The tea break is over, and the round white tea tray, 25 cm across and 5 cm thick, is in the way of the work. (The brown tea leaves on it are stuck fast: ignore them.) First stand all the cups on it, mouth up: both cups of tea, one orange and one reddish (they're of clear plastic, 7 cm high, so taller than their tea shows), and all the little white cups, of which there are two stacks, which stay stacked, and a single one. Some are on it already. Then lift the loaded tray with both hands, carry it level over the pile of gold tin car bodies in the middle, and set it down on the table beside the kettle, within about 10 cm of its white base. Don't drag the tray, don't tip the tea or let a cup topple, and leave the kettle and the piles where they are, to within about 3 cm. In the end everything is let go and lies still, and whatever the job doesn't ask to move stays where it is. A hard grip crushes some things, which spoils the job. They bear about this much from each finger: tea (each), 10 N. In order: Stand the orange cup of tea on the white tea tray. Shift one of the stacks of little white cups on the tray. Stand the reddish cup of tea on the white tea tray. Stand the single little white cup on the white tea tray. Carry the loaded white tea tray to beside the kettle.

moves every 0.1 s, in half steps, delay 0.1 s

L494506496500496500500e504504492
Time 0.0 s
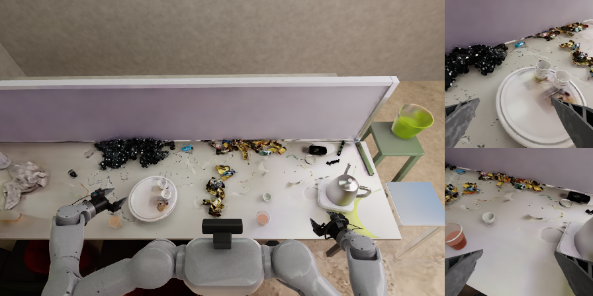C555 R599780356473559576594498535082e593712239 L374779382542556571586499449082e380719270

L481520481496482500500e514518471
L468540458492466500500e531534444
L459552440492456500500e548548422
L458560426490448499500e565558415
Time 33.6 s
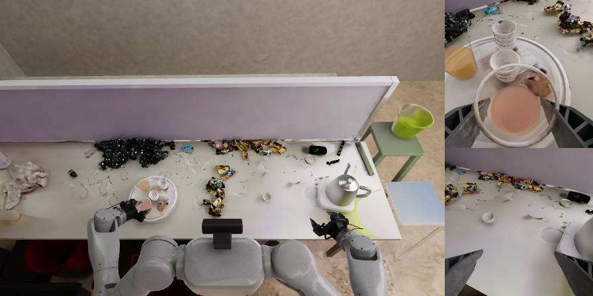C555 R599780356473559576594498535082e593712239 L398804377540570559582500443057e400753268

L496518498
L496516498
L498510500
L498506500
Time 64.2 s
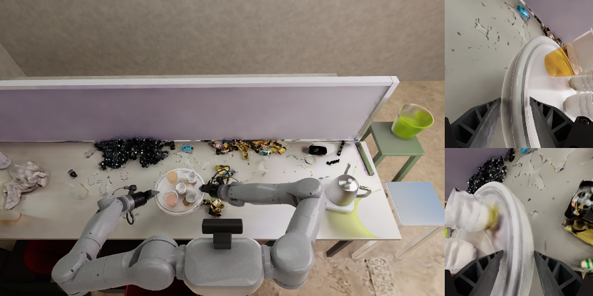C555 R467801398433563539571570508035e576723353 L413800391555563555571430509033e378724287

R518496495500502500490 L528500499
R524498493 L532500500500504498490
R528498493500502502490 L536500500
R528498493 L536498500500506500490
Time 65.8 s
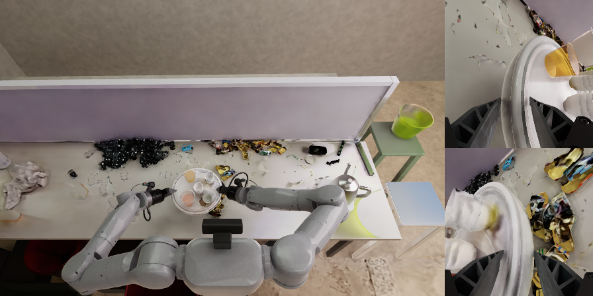C555 R488800396436563544571570503034e592719343 L434799394559563551571430504032e381732289

R520498495 L530500500500504498490
R524498493500502502490 L534500500
R528500493 L538500498500506498490
R526500493500502500490 L538500498
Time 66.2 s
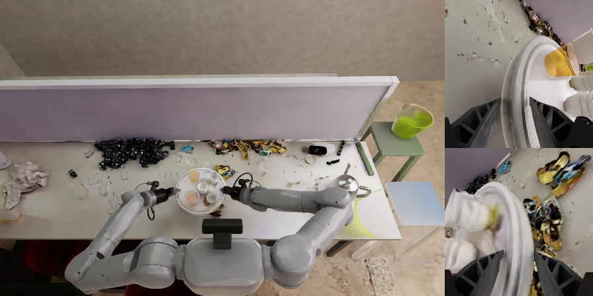C555 R493800396436563545571570502034e595718340 L439799394560563550571430503032e382735290

R528498493 L538500498498504500490
R528498493500502500490 L538498498498506500490
R526498493 L538498500500506498490
R518500493 L528500497
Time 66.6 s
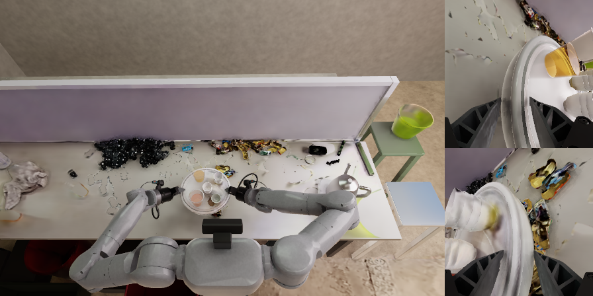C555 R499800395438563546571570500034e598717336 L444799395561563548571430501032e383738292

R518500493500502502490 L530500498e501502510
R522500493 L534500498498504498490e503504512
R526500493500502502490 L538500498498506500490
R526500491 L538500498
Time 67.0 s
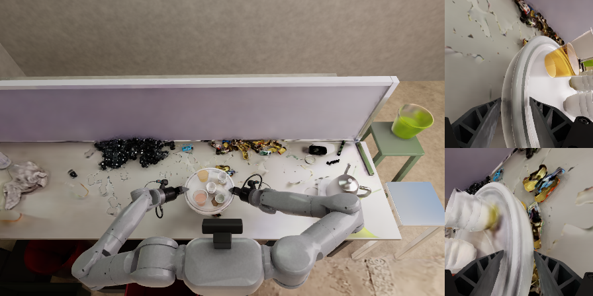C555 R504800395438563547571571499034e601716333 L449799395562563547571430500032e384739293

R526498491500502500490 L538500498500504498490
R526498493 L538500498
R526498493500502500490 L538500498500506498490
R518498493 L530498498
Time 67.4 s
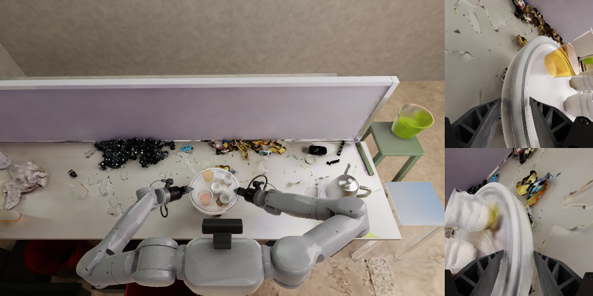C555 R510800394439563549571570498034e604715329 L455799396562563547571430499032e386743295

R518500493 L530500498
R524500493500502502490 L536502498498504498490
R526500493 L538500498
R526500491 L538500498498504498490e507508516
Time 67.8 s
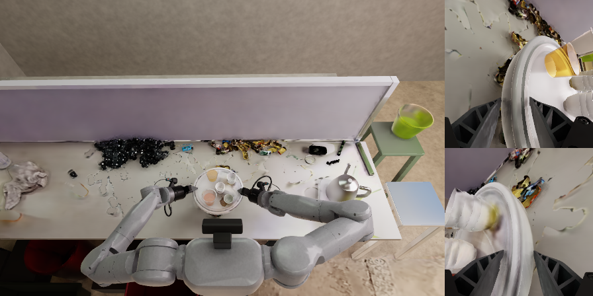C555 R515800394440563550571570497034e606714326 L460799396563563545571430498032e388745297

R526500491500502500490 L538500498500506498490e507506518
R526500493 L538498498
R526500493498502502490 L538500498498504500490
R518500493 L530500498
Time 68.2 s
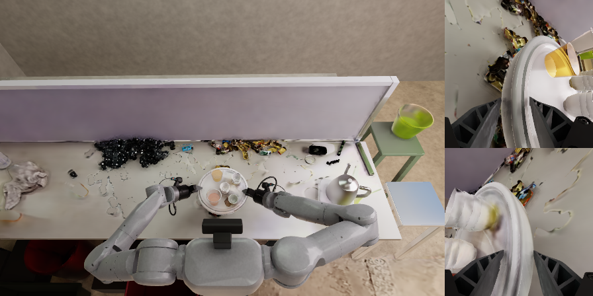C555 R521800393441563551571570495034e608713322 L466799397564563544571430496032e390747299

R518500495500502500490 L530500498500504498490
R522500493 L534500498
R526500493500502502490 L540502498498506498490
R526500493 L540500498498506498490
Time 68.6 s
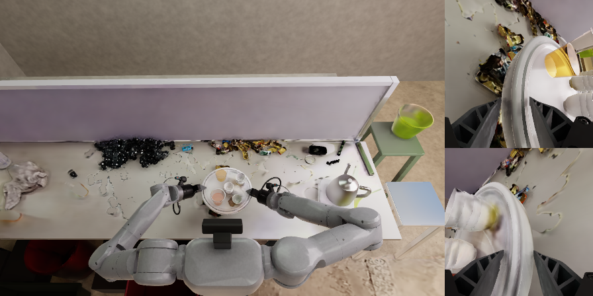C555 R526800393442563552571570494034e610712318 L472799398565563543571430495032e392750302

R526500493500502500490 L538500498
R526500491 L538502496500504498490
R526500491500502502490 L540502498500506498490e511506519
R516500493 L530502498e505502516
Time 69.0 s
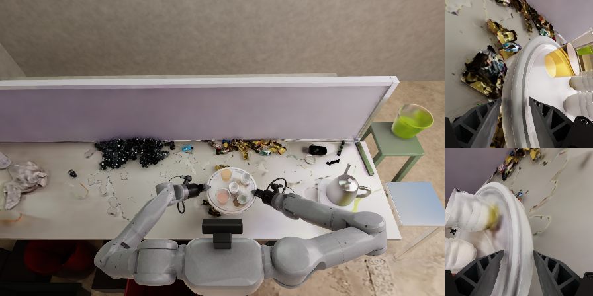C555 R532800393443563553571570493034e612711315 L477799398566563542571430493032e395752304

R516500493498502502490 L530502496
R520502493 L534502496498504500490
R526500493500502500490 L538502496
R526500493 L540502496
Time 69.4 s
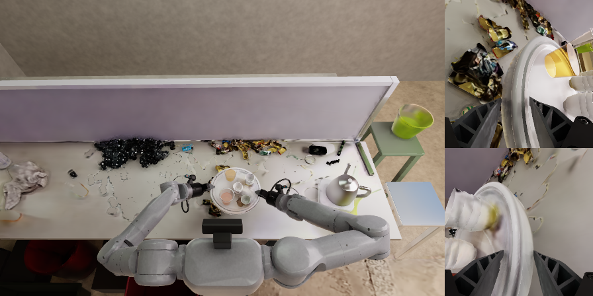C555 R536800392444563554570570491034e613711311 L482799399566563541571430492032e397753307

R526500493500502502490 L540504496498506498490
R524500493 L538502498498506498490
R524500493500502502490 L538502498
R516500493 L530502496
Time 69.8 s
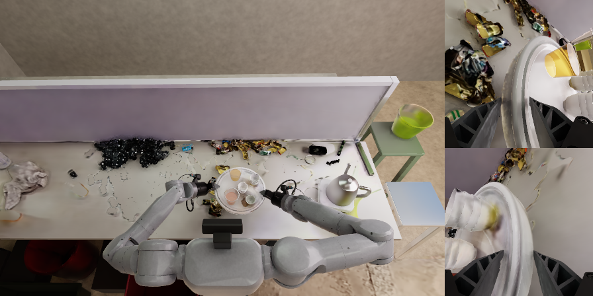C555 R542800392445562555570571490034e614710308 L488799399567563539571430491031e400755310

R516500493500502500490 L530502496500504498490
R520500493 L536502498500506498490
R524502493498502502490 L540504498e515504521
R524502493 L540502496498506500490e515504521
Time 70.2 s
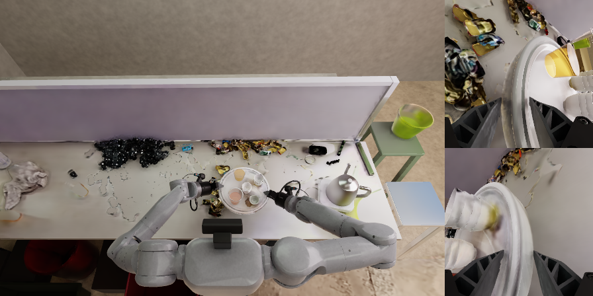C555 R547800391446563556570570489034e614709305 L493799400568562538570430489031e403757312

R524500493500502502490 L538502496
R524500493 L540502496
R524500493500502500490 L540504494498504498490
R516500493 L530502496
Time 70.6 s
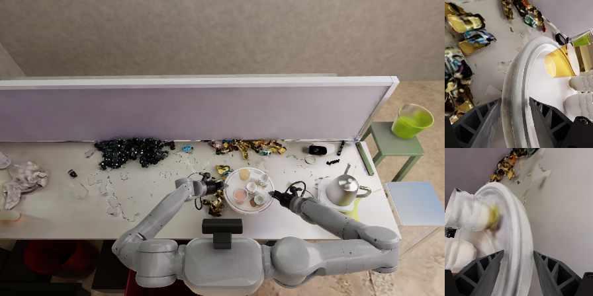C555 R553800391447563557570570488033e615709302 L499799400569563537570430489031e406758315

R516500493500502502490 L530502496498506500490
R520502493 L536502496
R524502493498502502490 L540504496
R524502493 L538504496500504498490
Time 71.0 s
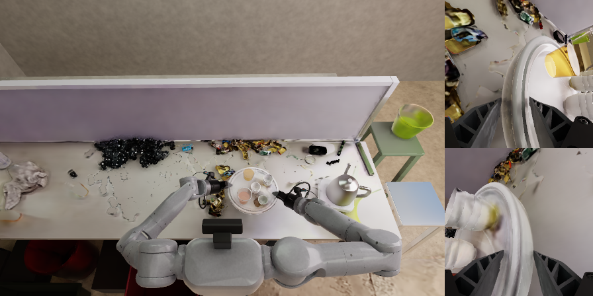C555 R558800390448563558570570487033e615708299 L504799401569563535570430487031e409759318

R524500493500502502490 L538502496500506498490
R524500495 L540502496
R524502495500504502490 L540502496498506500490
R516502493 L532504494e513500517
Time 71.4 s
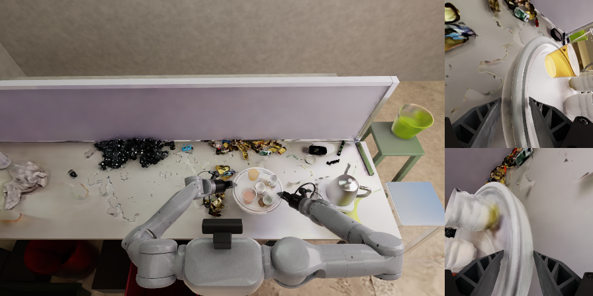C555 R564800390449563559570570485033e615708297 L510799402570563534570430486031e413761320

R516502493 L532504494
R520502493498502502490 L536504494498506500490
R522502493 L538504494
R522500493500502502490 L538502494
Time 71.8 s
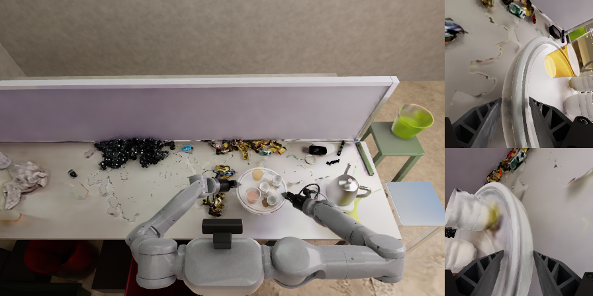C555 R568801389450563560569570484033e616707295 L515800402571563533570430485031e416761323

R524500493 L540502494500506498490
R524502493500502500490 L540504496500506498490
R524502493 L540504494
R516502495500502502490 L532502494
